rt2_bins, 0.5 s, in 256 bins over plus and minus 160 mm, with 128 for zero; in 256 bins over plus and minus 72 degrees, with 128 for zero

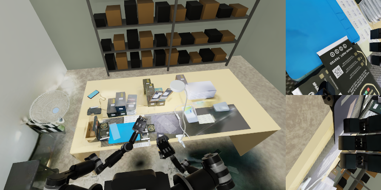R 430 -222 18, 73 -15 -67, -66 14 -74, 6, tips -109 -73 125, -91 -88 115, -62 -99 115, -40 -117 108. L 563 -61 40, 0 17 -99, 98 18 3, 109, tips -108 44 143, -155 167 130, -130 190 131, -103 208 124. Camera -127 -38 1317, 68 -4 -73, -10 -99 -3

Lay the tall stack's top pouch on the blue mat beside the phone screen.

0 128 127 129 128 128 128 255 127 126 126 129 131 119 134 137 120 133 137 120 113 186 169 134 117 125 28 128 129 127 132 123 130 134 121 130 132 123 130
